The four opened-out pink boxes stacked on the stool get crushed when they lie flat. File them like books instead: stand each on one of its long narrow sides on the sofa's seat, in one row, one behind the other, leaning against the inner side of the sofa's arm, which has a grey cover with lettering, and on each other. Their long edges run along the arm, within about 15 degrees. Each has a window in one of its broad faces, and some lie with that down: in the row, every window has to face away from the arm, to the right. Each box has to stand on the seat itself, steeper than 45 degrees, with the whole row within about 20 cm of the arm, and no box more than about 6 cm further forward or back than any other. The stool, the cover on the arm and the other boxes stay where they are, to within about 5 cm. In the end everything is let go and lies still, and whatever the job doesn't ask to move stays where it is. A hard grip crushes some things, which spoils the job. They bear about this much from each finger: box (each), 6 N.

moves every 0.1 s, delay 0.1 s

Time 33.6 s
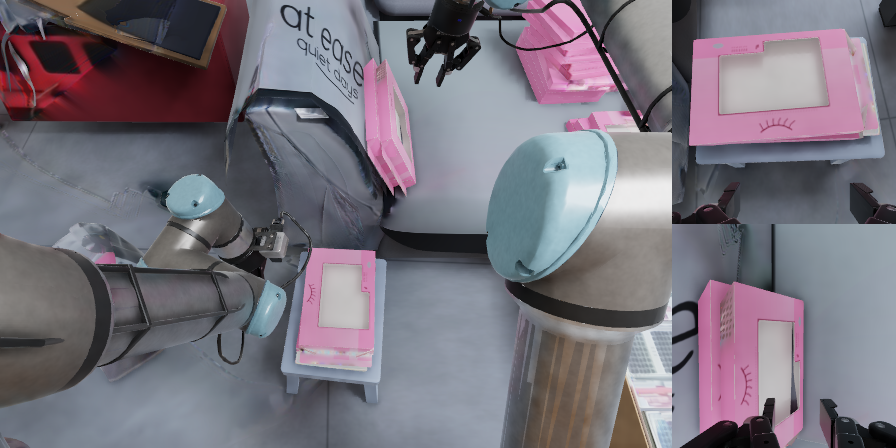C558 R543638418486599500599514498040 L464702337526597497485500401088

R502495500
R501495500
R501496500
R500497500
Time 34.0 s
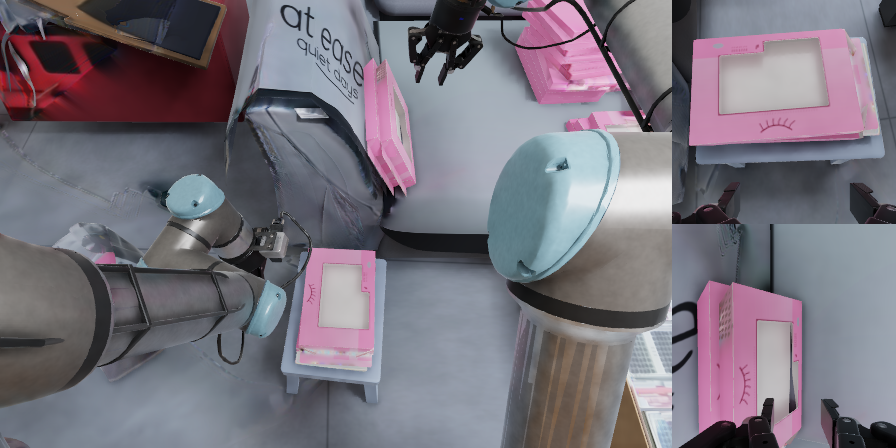C558 R543638418486599500599514498042 L464702337526597497485500401088

hold
hold
hold
hold
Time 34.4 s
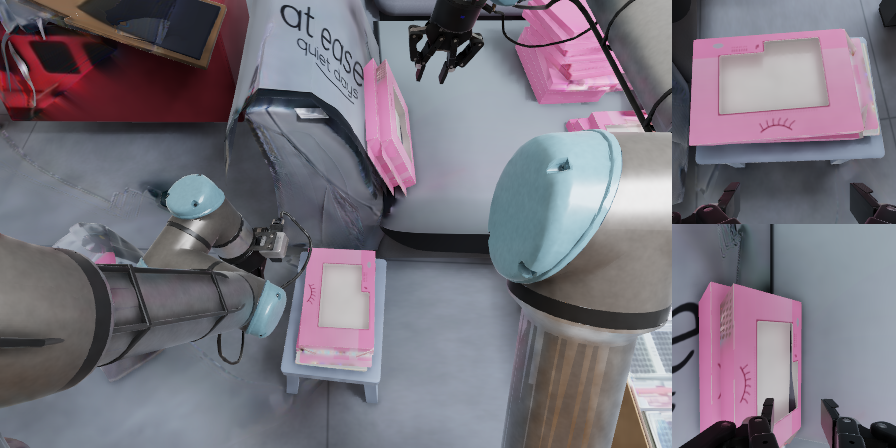C558 R543637418486599500599514498042 L464702337526597497485500401088

hold
R501501497500495498500
R502500493500490497500
R505500482500476493500
R508500472501464489500
R511501461504449485500
R513501453506437482500
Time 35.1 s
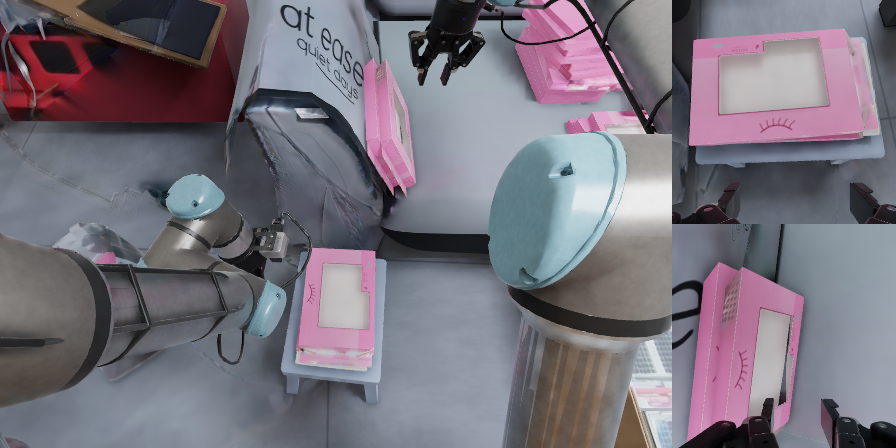C558 R545636415491600499598509515042 L464702337526597497485500401088

R513505445510429481500
R511510440512425481500
R508518435516423483500
R504524431518422485500
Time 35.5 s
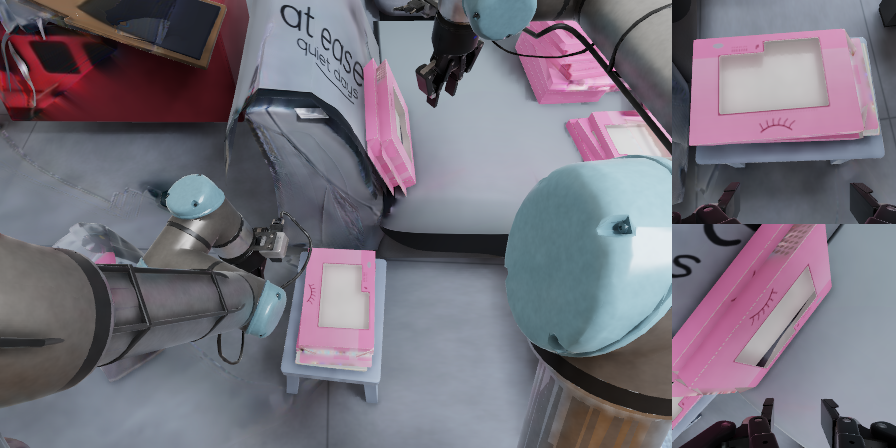C558 R548637403505600507575492565042 L464702337526597497485500401088

R502529429521421489500
R500532427523421492500
R498533426524421496500
R497534425525421500500
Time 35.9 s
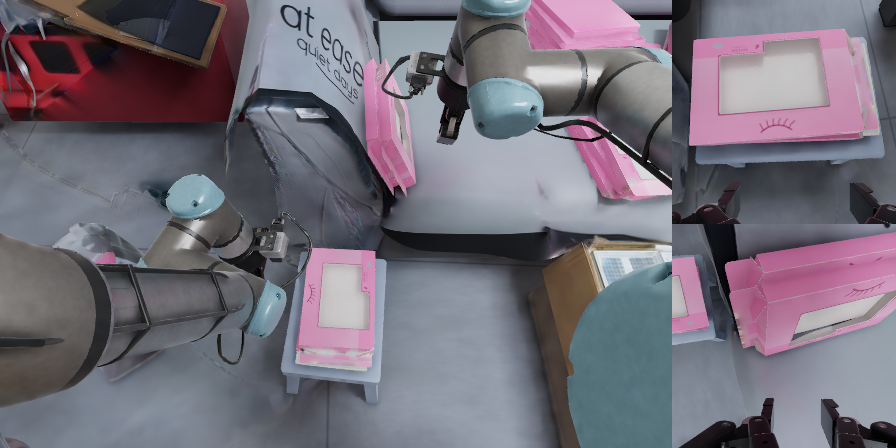C558 R548643387503596527519473595042 L464702337526597497485500401088

R496534424524421504500
R495533423524421508500
R495533422523420512500
R494533420522418516500
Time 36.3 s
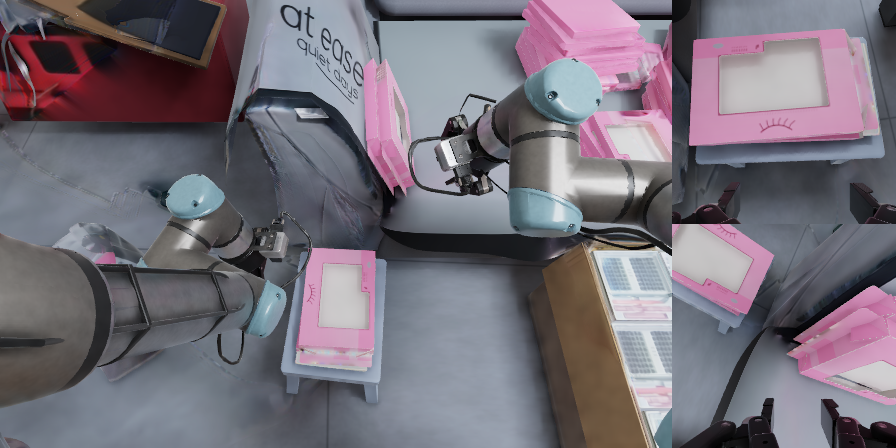C558 R548651372483591538468458585042 L464702337526597497485500401088

R493536420520419520500
R491540420518419524500
R486551426517427530500
R481562432516435535500
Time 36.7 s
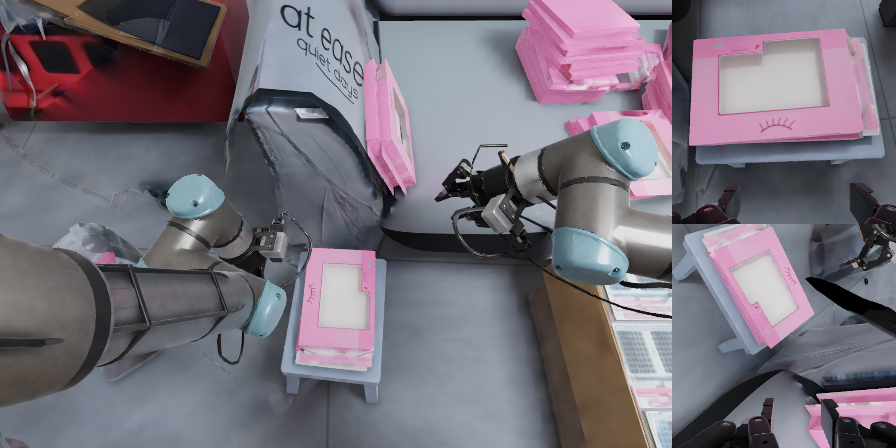C558 R548659355452583529431444547042 L464702337526597497485500401088

R473580443515448540500
R466595454514461545500
R460607464513474548500
R457613473511485548500
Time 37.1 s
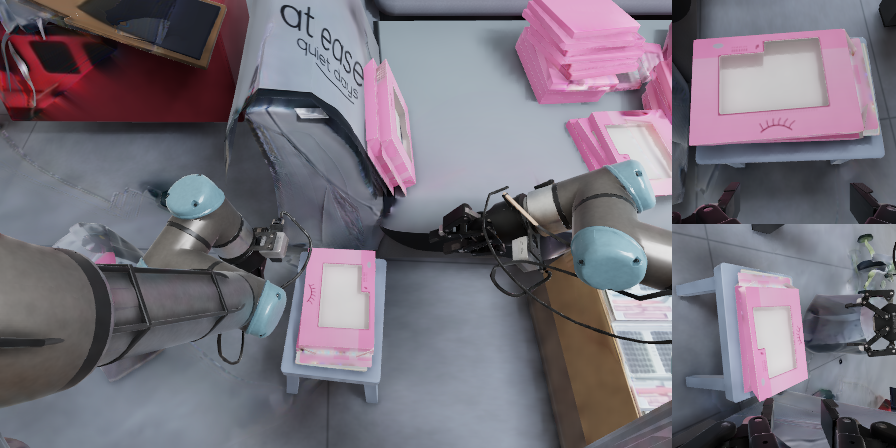C558 R543674343426567509434426513042 L464702337526597497485500401088

R457614480508494546500
R459611485505499542500
R463602489503501537500
R466594491502502533500
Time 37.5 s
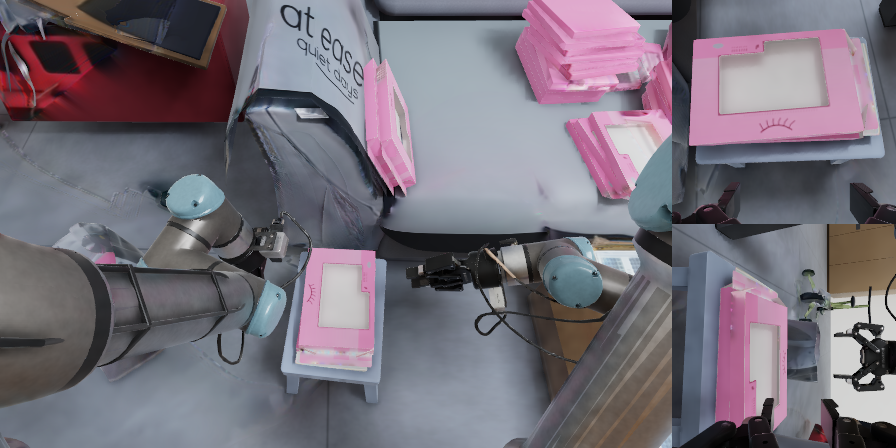C558 R533701338406533504467406502042 L464702337526597497485500401088

R473576492502502526500
R478559493501501520500
R485539495501501513500
R491524497500501508500
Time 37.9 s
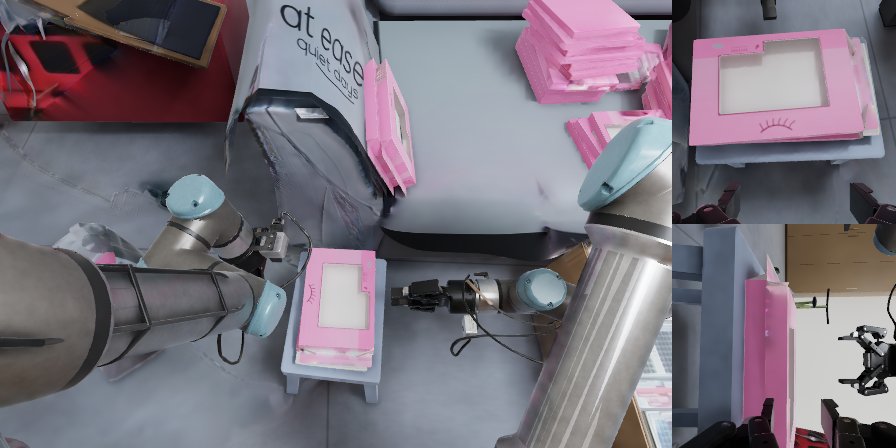C558 R526720336401510505490400500042 L464702337526597497485500401088

R495513498500501504500
R497507498
R498503499
R499502499
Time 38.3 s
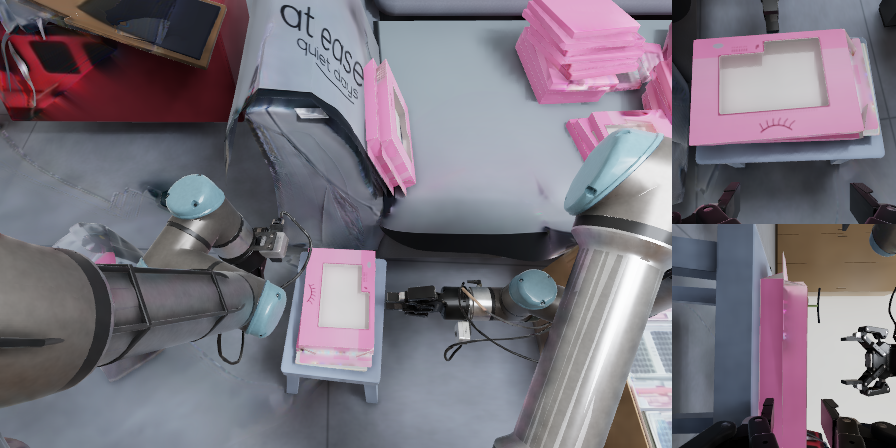C558 R525724336400505506495400500042 L464702337526597497485500401088

hold
hold
hold
hold
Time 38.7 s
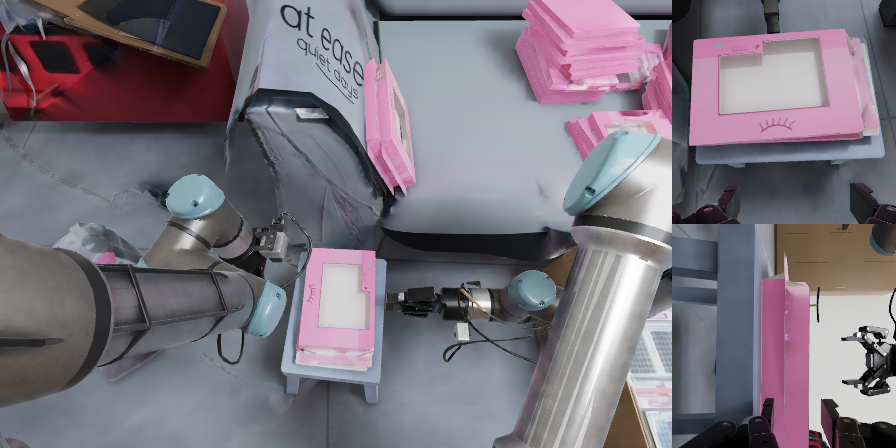C558 R525725335400505506495400500042 L464702337526597497485500401088

hold
R498499500 L501506500
R496499500 L503512501500499500500
R491499500 L507527501500497500500
R487498501 L510541502500496500500
R486498501500499501500 L515555502500494500500
R486498502 L519566502499493500500
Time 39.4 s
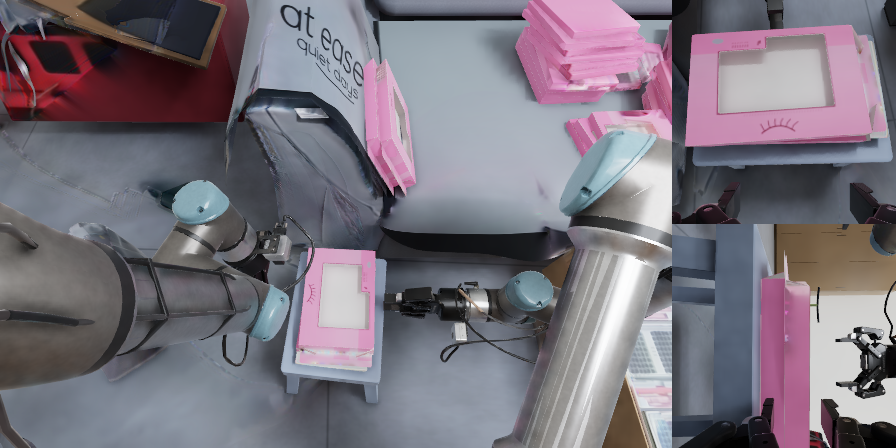C558 R523725335400505506495400500042 L465707337526597497487500401088

R490498502 L524563501500494500500
R493499502 L529557501500494500500
R496499501 L534542500500496500500
R498500500 L538529499
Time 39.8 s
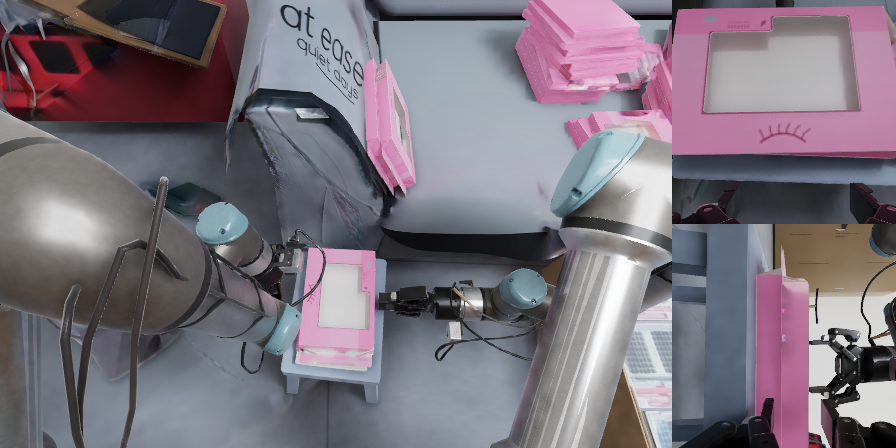C558 R520724336400504505496400500042 L471722338526597498493500400088

L541517499
L543509498
R500499500 L539504498
R500498500 L535502498
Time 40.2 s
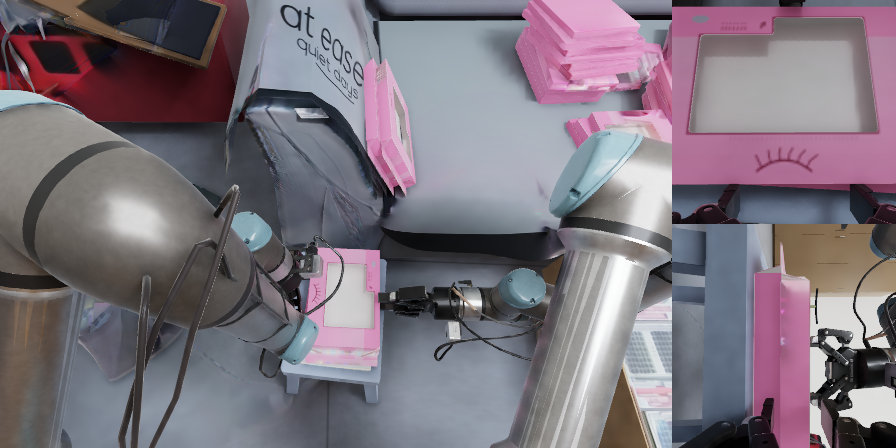C558 R520724335400504505496400500042 L479727338526597498494500400088

R500496500 L526501499
R500493500 L519501499
R500490500 L509497500
R500488501 L502494500
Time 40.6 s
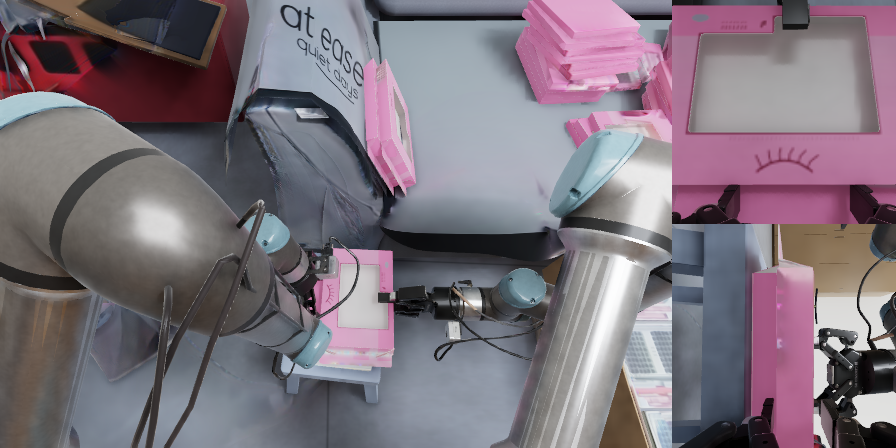C558 R520724335400504505496400500042 L487727337526597499494500400088

R500485501500500500485 L490484500
R501483501500500500485 L481475500
R505473500500500497485 L466465498
R509463499500500495490 L454459497
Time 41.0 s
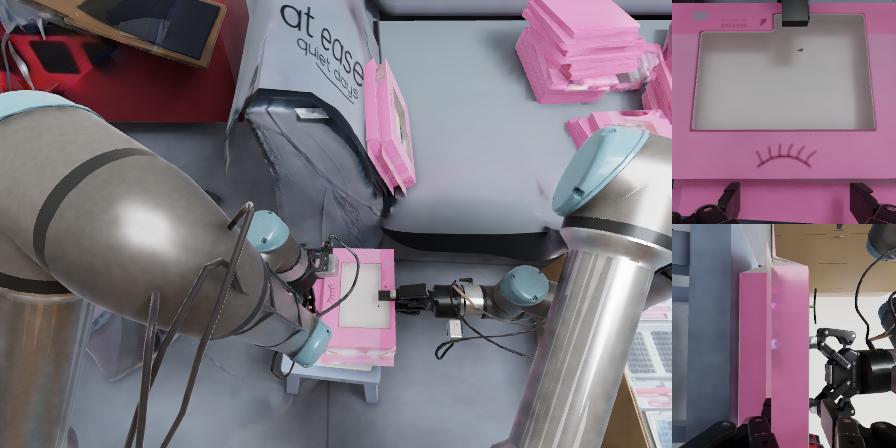C558 R520720335400504505496400501037 L485724337526597499494500400088

R520446497500500488500 L447457495
R529432495499500483500 L442458494
R538420493499501477500 L448464493
R545411491498501473500 L454470494
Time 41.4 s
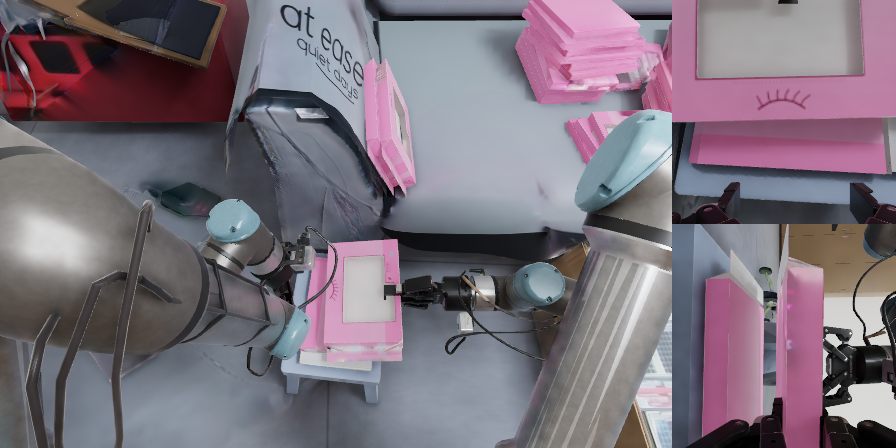C558 R524709335401511505489401501028 L474715336526597499494500400088

R550407490498501470500 L468479495
R553404489498501468500 L479487497
R555404490498502468500 L488493498
R556404490498504468500 L494496499
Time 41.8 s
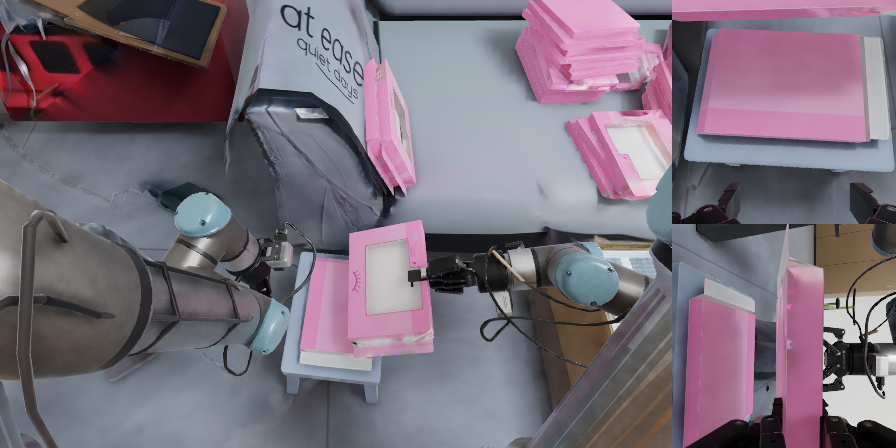C558 R533689334405531504469405502028 L465709335526597499494500400088

R560410494497512472500 L497498499
R564415498496521476500 L499499499
R570425505496535483500
R575434511496547488500
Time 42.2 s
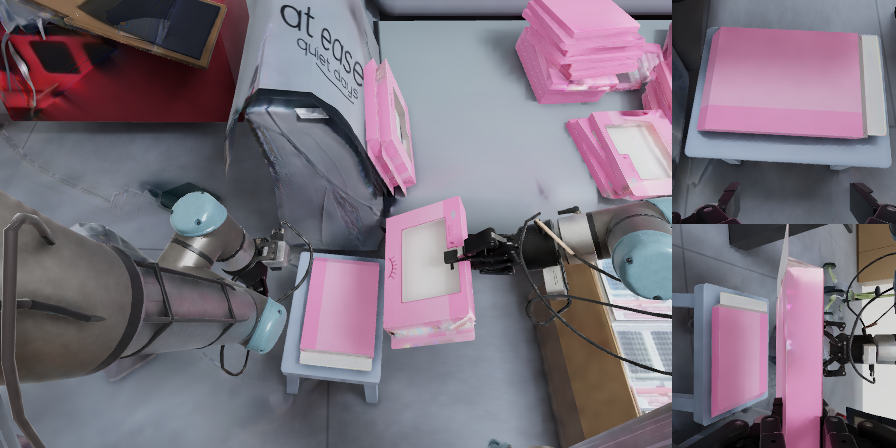C558 R549664332418556511445417507028 L464708335526597499494500400088

R574444520497557493500
R571452527498563496500
R557464535499564498500
R539474531500552499500
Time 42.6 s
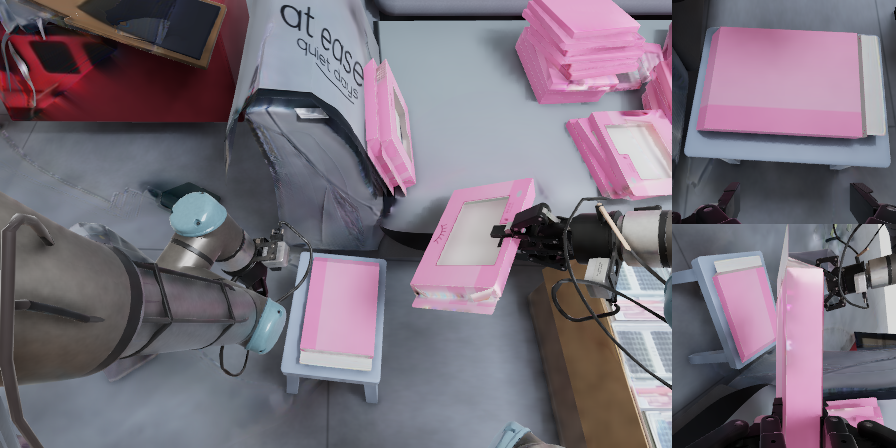C558 R567650337435563541447423534028 L464708335526597499494500400088

R528481536501551500500
R517486530501540500500
R510491537501543500500
R505493532502535501500
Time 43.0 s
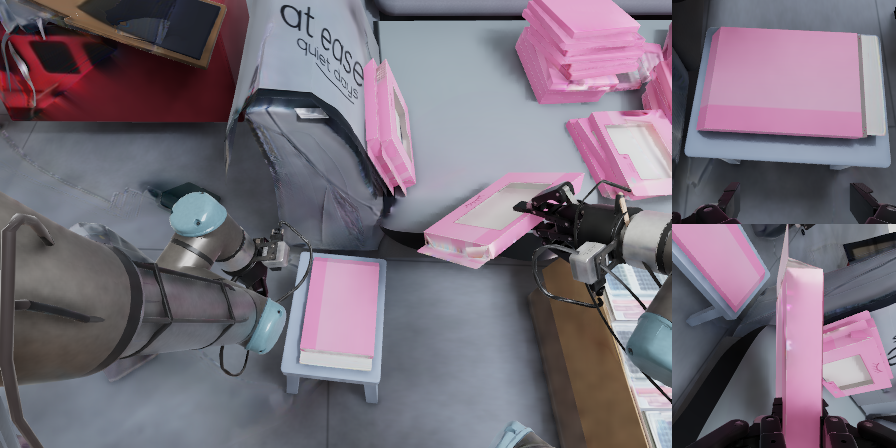C558 R575645345458564564464423554028 L464708335526597499494500400088

R501495542502543501500
R498496553502550501500
R496496563501559500500
R494495573502565500500
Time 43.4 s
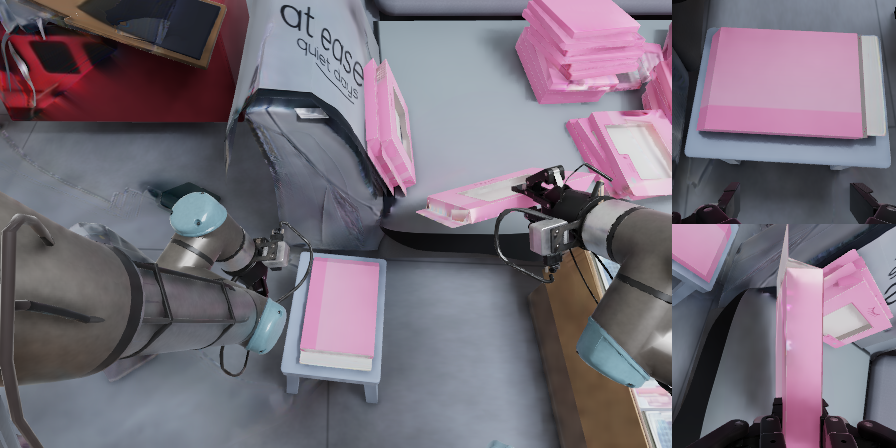C558 R575646355483565574484424563028 L464708335526597499494500400088

R491493579502569500500
R487493581502570500500
R484494582501571500500
R478497580500570501500
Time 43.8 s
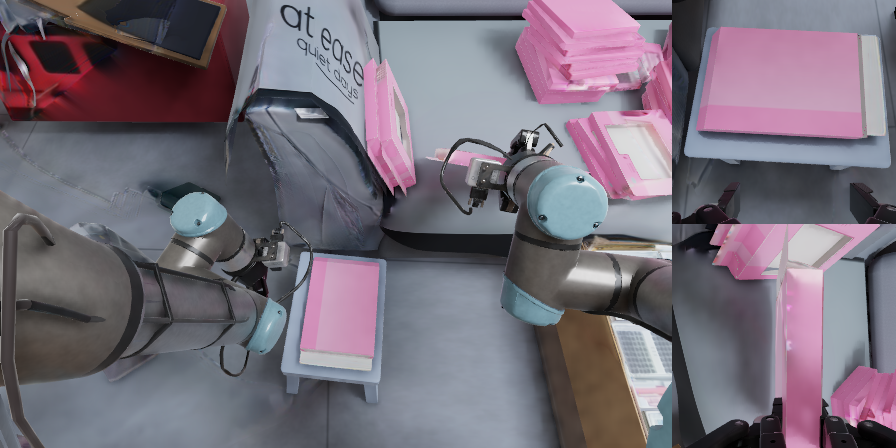C558 R574646373523567571520426564028 L464708335526597499494500400088

R474500576499568501500
R469503571498566502500
R466507568497564504500
R465509564497561505500
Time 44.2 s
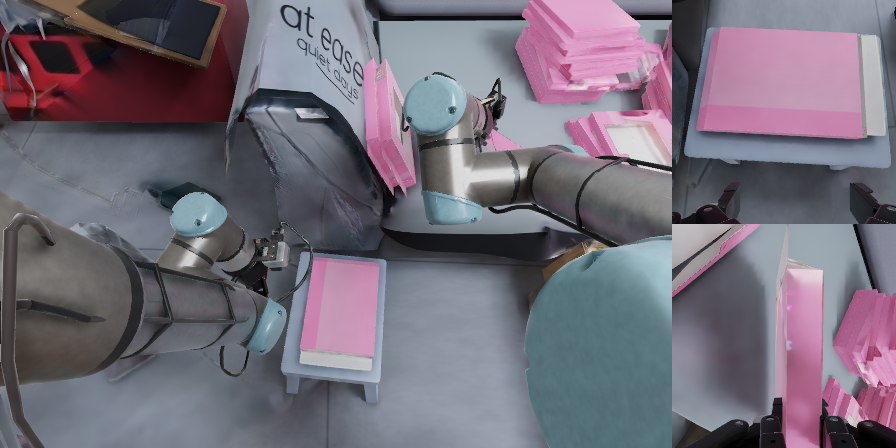C558 R569647392555570546554428544028 L464708335526597499494500400088

R464511561498560506500
R468510554498554506500
R471510546499549506500
R479507532499537504500
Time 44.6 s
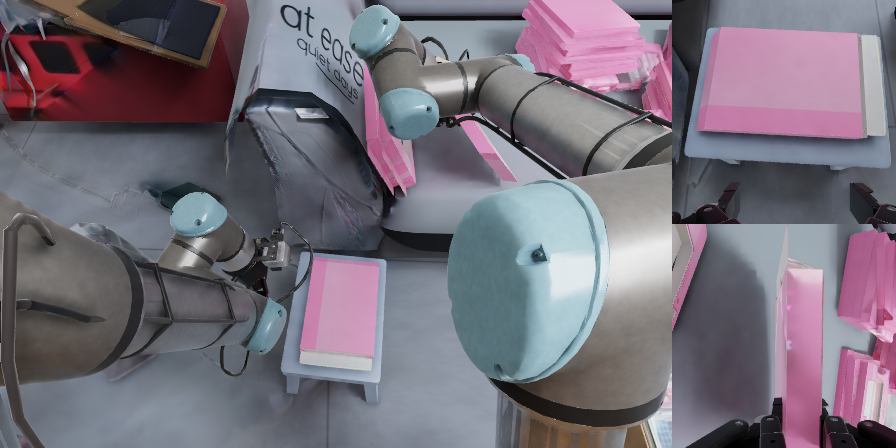C558 R562649405565573521570432522028 L464708335526597499494500400088

R486504519500525502500
R492502509500514501500
R496501504500507500500
R498500502500503500500
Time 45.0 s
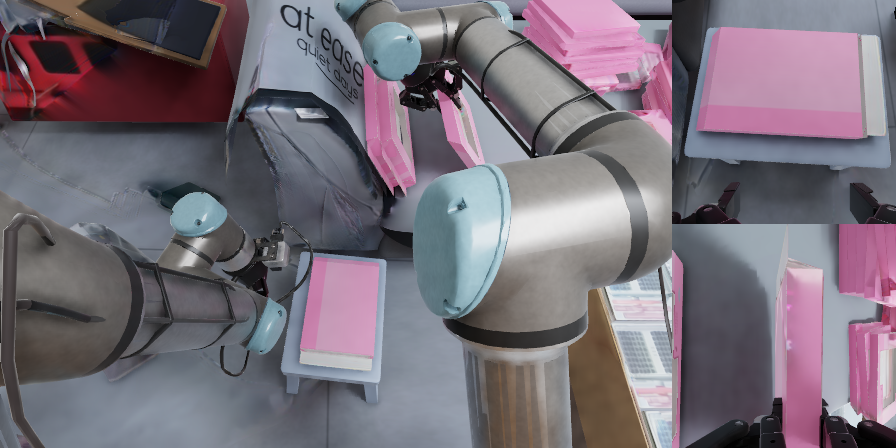C558 R557651413566575500575434501028 L464708335526597499494500400088

hold
hold
hold
hold
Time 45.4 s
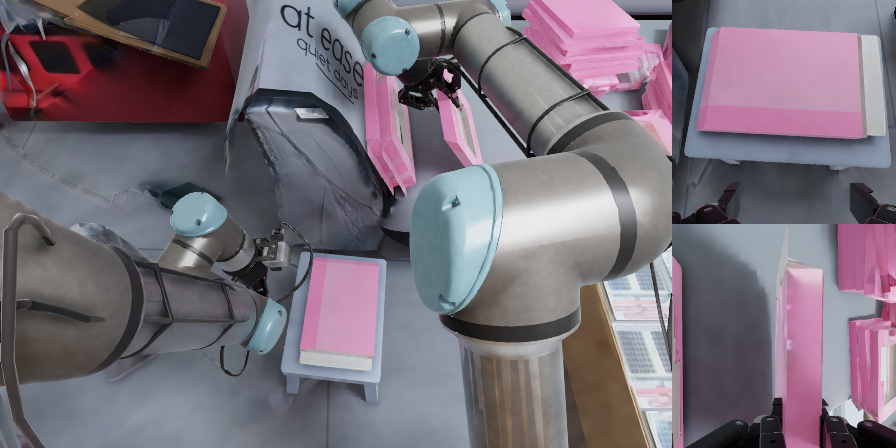C558 R557651413566575499575434499028 L464708335526597499494500400088

hold
R499502500500500501500
R498503500500500502500
R495507500500500505500
R492510500500500508500
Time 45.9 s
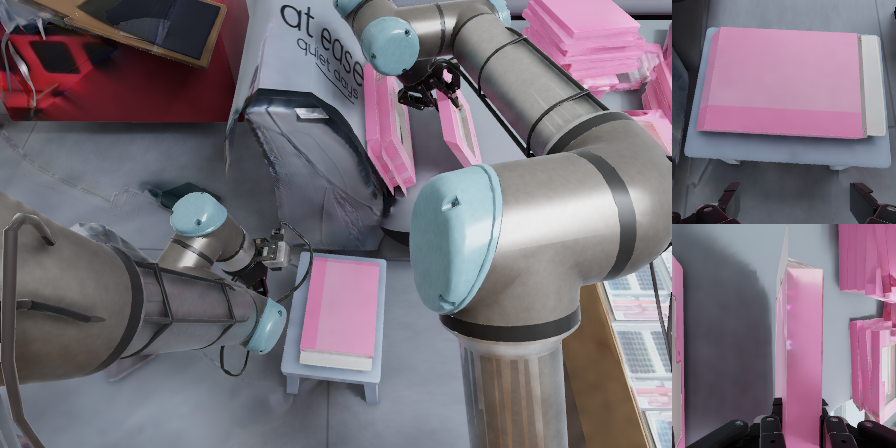C558 R556651413565576499576435499028 L464708335526597499494500400088

R494511500500500513500
R496510500501500518500
R505506500501500523500
R512502499501500527500
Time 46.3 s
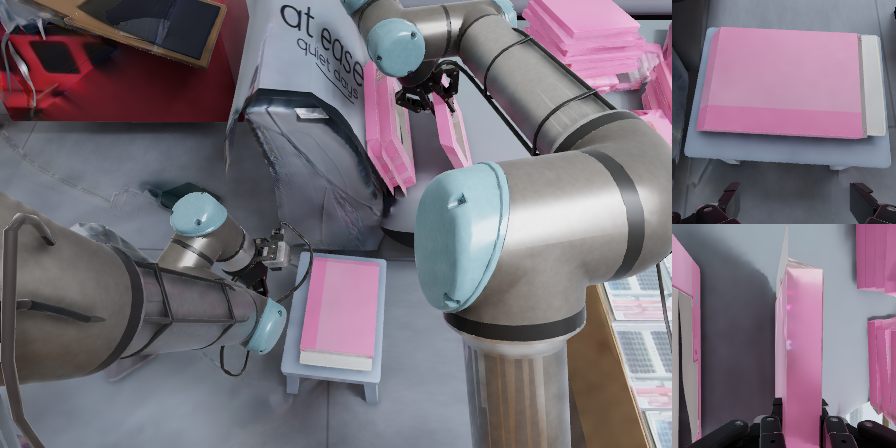C558 R555654413557582499582442499028 L464708335526597499494500400088

R521498499501500530500
R527494499501500532500
R532493500501500534500
R534492500502500534500
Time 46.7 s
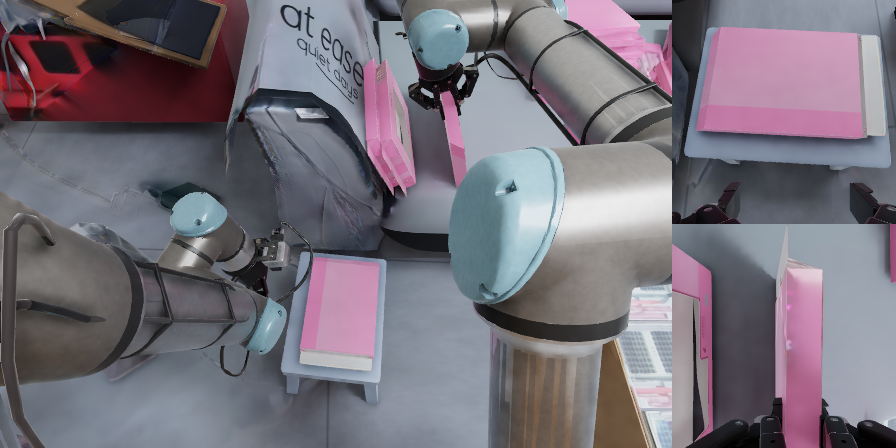C558 R559655413536593499593464499028 L464708335526597499494500400088

R531493500502500531500
R528493500502500528500
R521487500501500521515
R515481500501500515515
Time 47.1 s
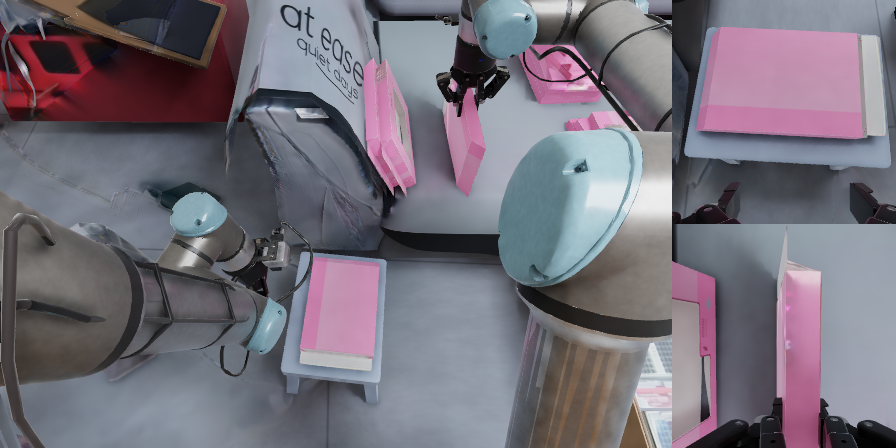C558 R565654413513599499599487498028 L464708335526597499494500400088

R512469499501500510515
R511458499501500507515
R522458499501500508500
R533463499501500511500
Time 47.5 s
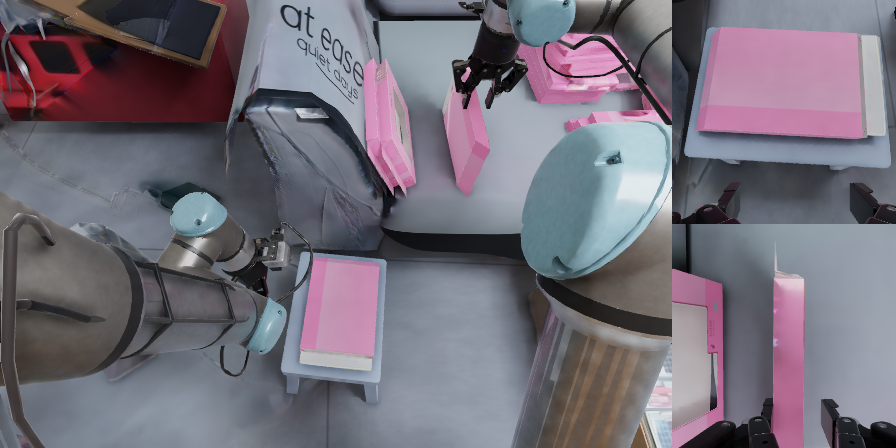C558 R569648413500600500600500498042 L464708335526597499494500400088

R544486499501500518460
R551509499501500524460
R542539499501500529460
R531564499501500532490
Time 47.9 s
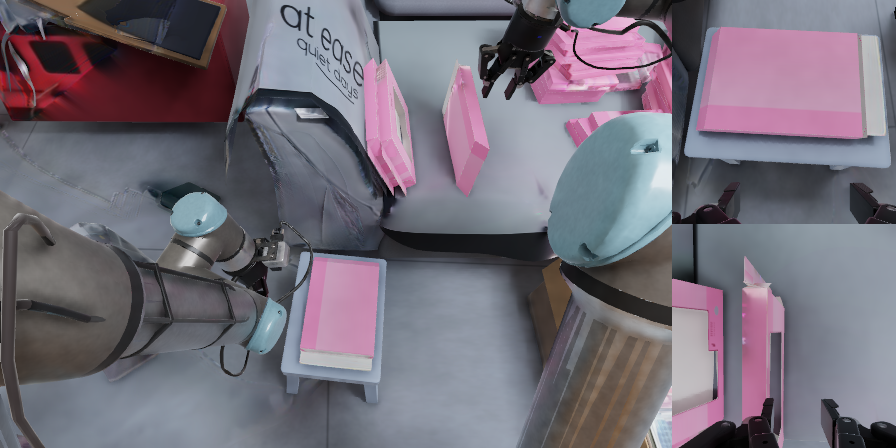C558 R577643413490599500599510499042 L464708335526597499494500400088

R514584499501500533471
R501595499501500533486
R491593499501500530500
R485587499501501527500
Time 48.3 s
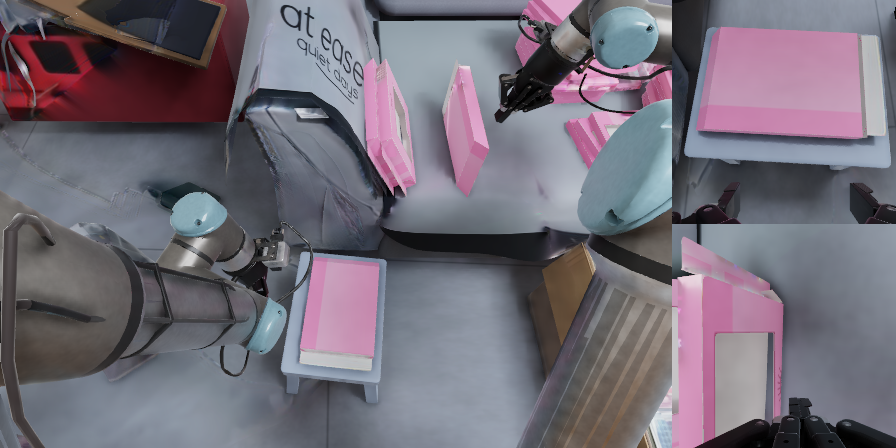C558 R583662413461592500592539499002 L464708335526597499494500400088

R484569499500501520500
R484553499500501515500
R488535499500500509500
R492521500500500506500
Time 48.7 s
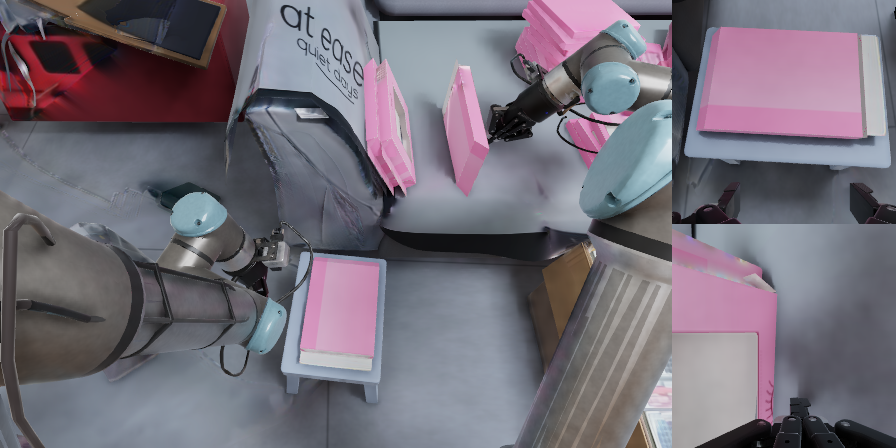C558 R580678413445584501584555499000 L464708335526597499494500400088

R496512500
R498506500
R500503500
hold
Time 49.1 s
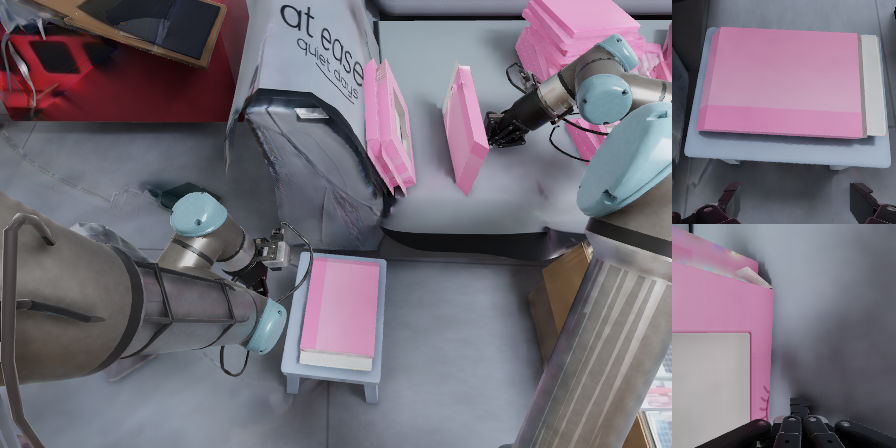C558 R578683413441581501581559499000 L464708335526597499494500400088

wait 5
R498500500
R496500500
R490500500
R484500500
R476500500
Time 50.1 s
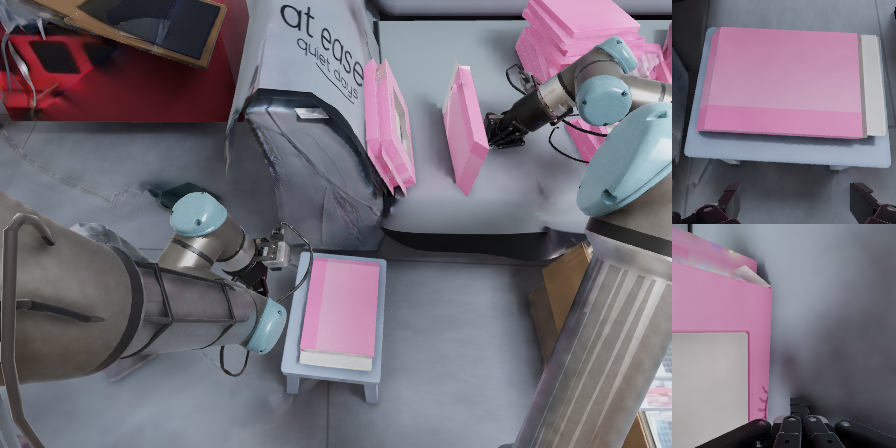C558 R578684413441581501581559499000 L464708335526597499494500400088

R470499501
R464498501
R460498501
R457499501
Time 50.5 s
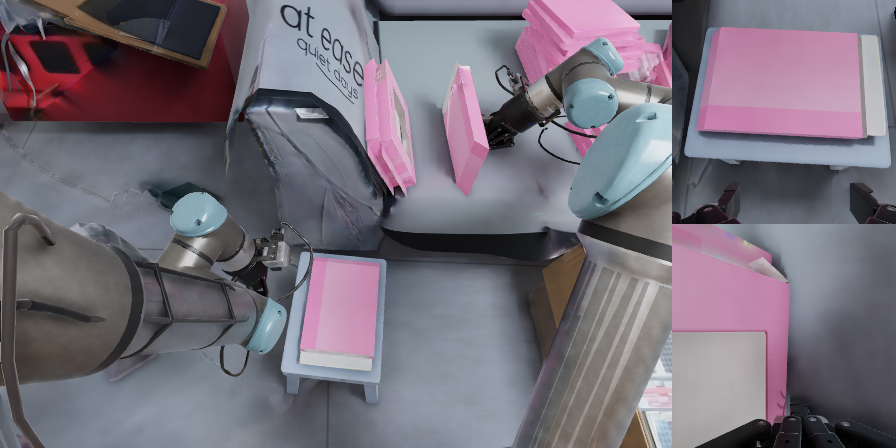C558 R571684413441581501581559498000 L464708335526597499494500400088

R455499502
R456499502
R456498502
R462498501
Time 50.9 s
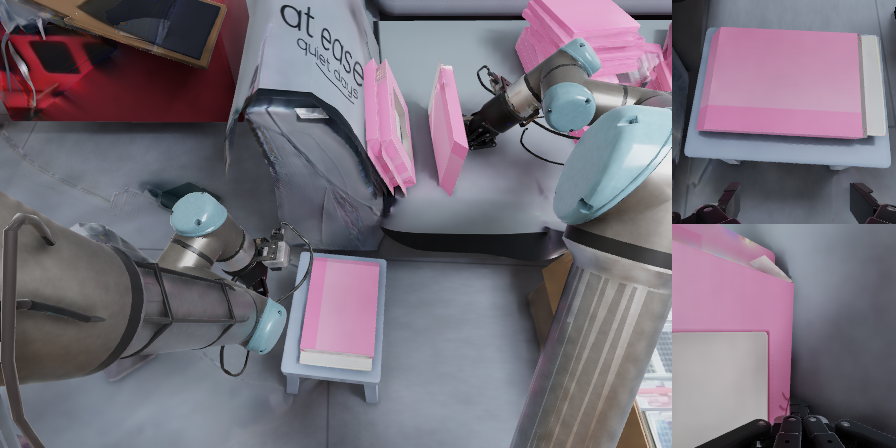C558 R561684413441581501581559498000 L464708335526597499494500400088

R467498501
R477495501
R485493501500500499500
R493479500500500496500
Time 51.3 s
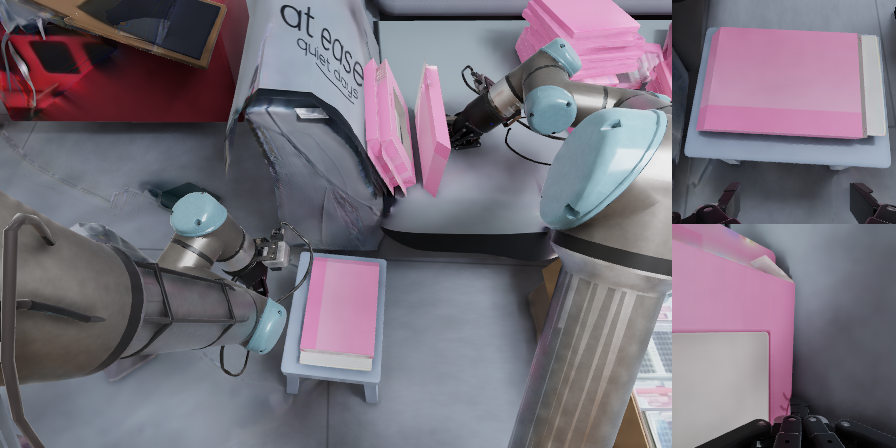C558 R553684413441581501581559498000 L464708335526597499494500400088

R498466500500500494500
R499449500500500491500
R499436501501500489500
R492433501501500486500
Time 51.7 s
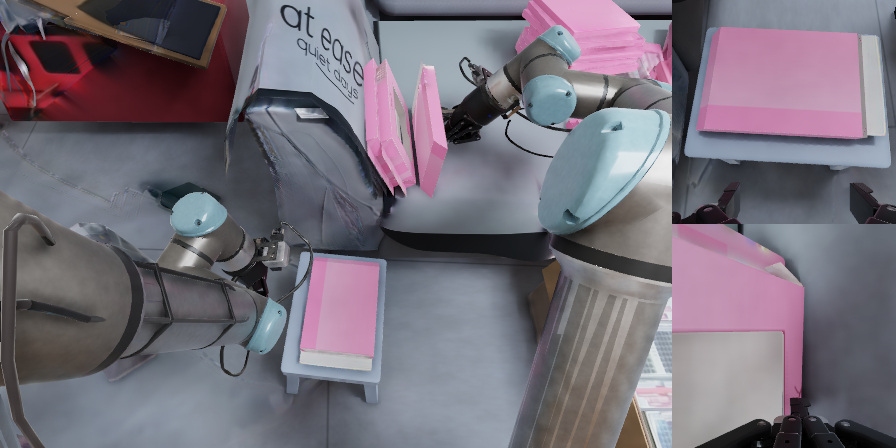C558 R552678413444583500583556498000 L464708335526597499494500400088

R485434501500500485500
R477439501500500483500
R472443501500500481500
R476442501500500479500
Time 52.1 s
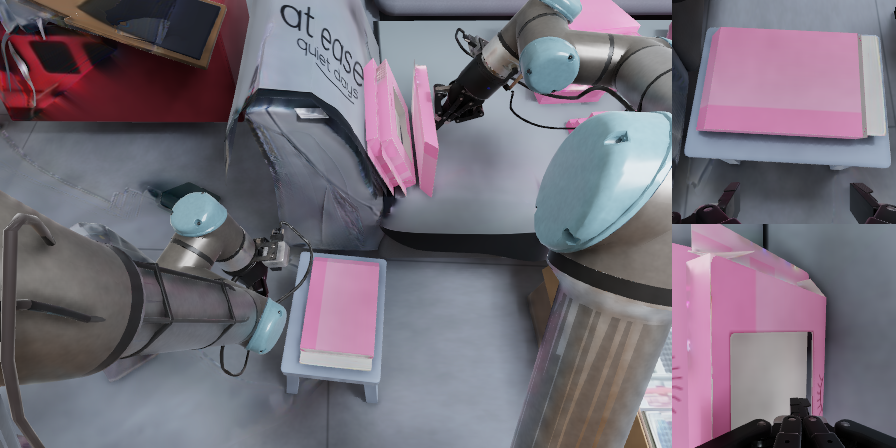C558 R550665413453588500588547498000 L464708335526597499494500400088

R481439501500500476500
R495437500500500476500
R508436500500500476500
R519446500501500482540
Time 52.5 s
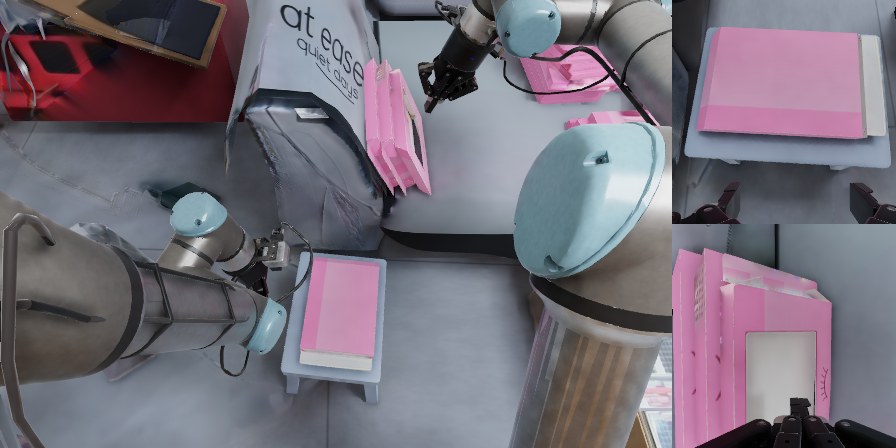C558 R545650413472596499596528498000 L464708335526597499494500400088

R525455499501500486540
R521469499501500492540
R514480499501500495540
R508488500500500498529
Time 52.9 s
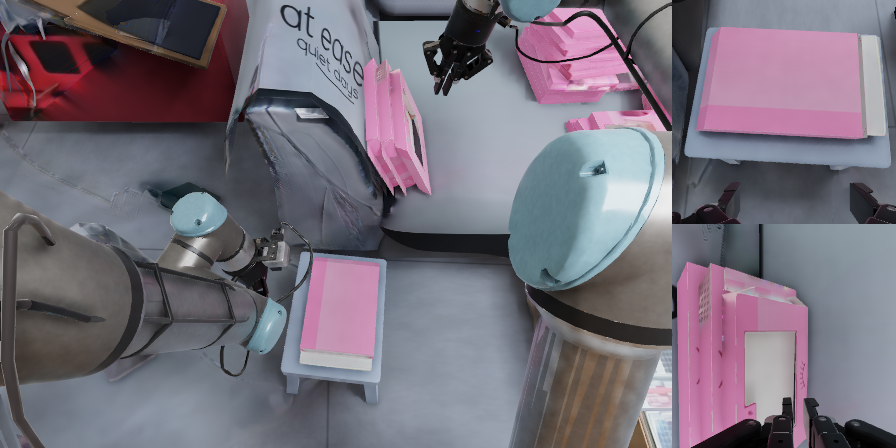C558 R549640413484599500599516498013 L464708335526597499494500400088

R504492500500500499514
R502495501
R501496501
R501498501
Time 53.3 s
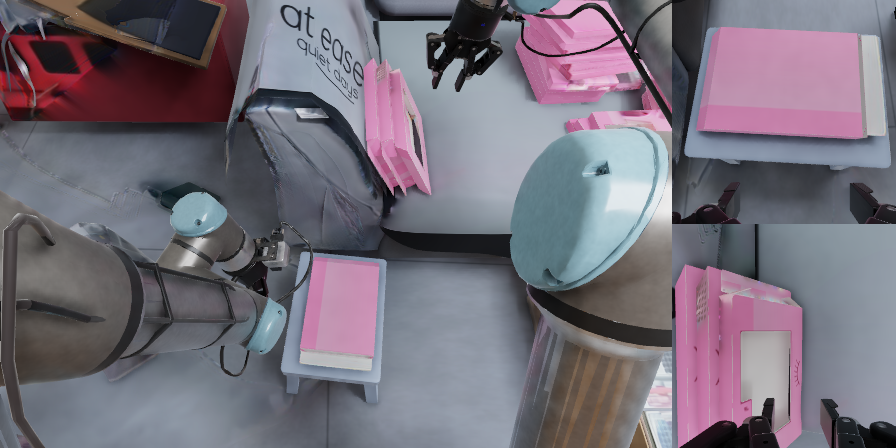C558 R551637413486599500599514498042 L464708335526597499494500400088

hold
hold
hold
hold
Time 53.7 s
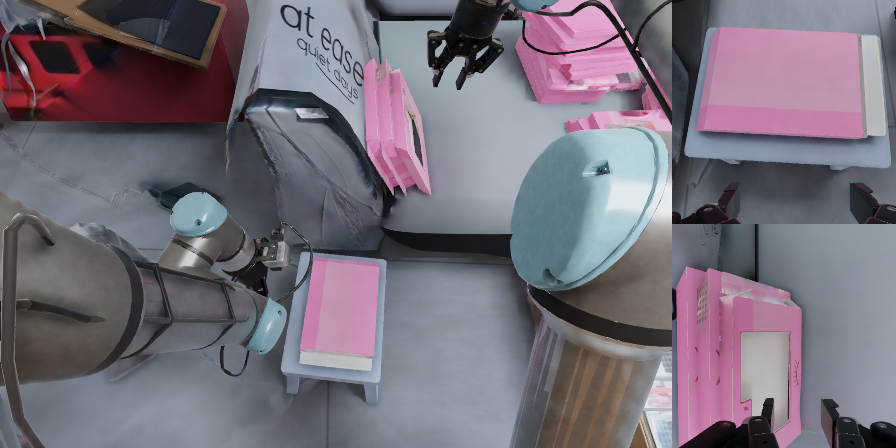C558 R551636413486599500599514498042 L464708335526597499494500400088

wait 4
R501500497500495498500
R502500494500490497500
R505499487501476493500
R508498480502464489500
R511497471505449485500
R512497464507437482500
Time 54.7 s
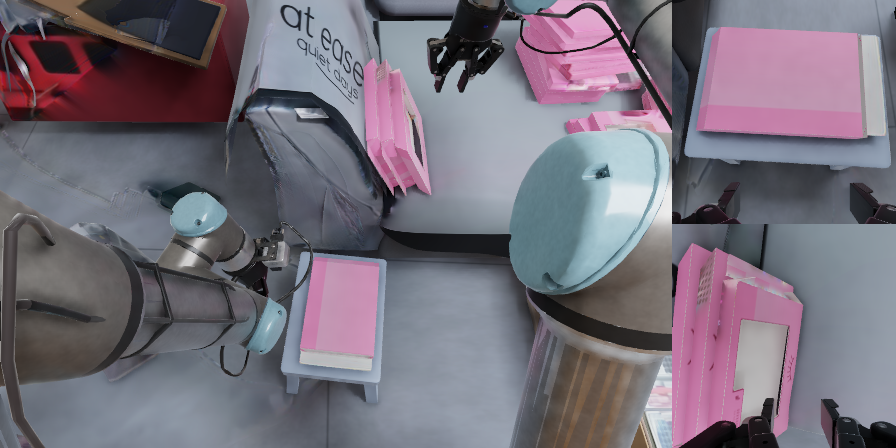C558 R552637411491600499598509515042 L464708335526597499494500400088

R510502455511429481500
R507507448513425481500
R502515440517423483500
R497521433519422485500
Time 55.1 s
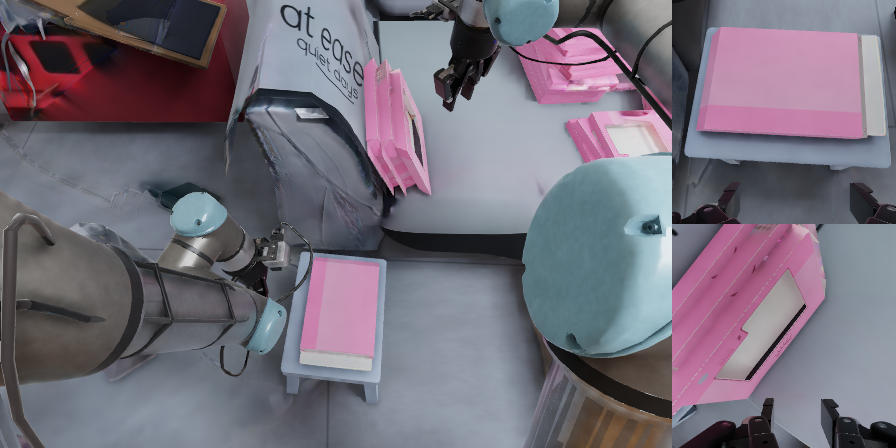C558 R555638403504600504580494559042 L464708335526597499494500400088

R493526428522422488500
R491528424524421491500
R489530422525421496500
R488530421525421500500
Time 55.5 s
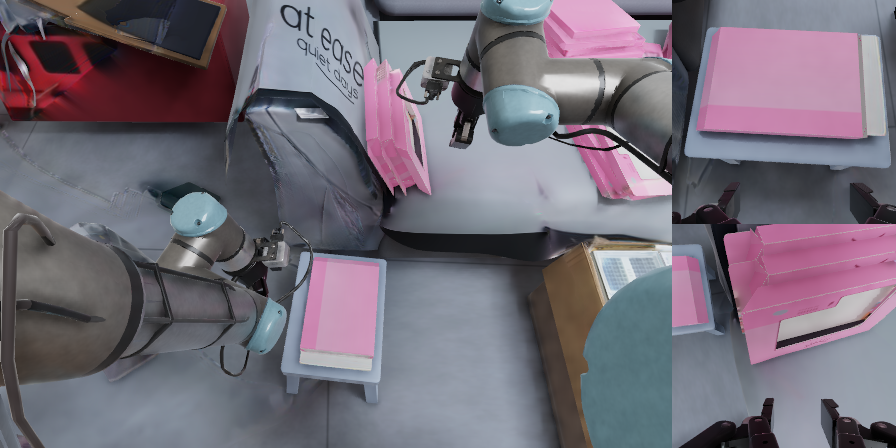C558 R554644387505597524526475593042 L464708335526597499494500400088

R486530420525421504500
R485530419525421508500
R484531418523420513500
R484530418522420516500
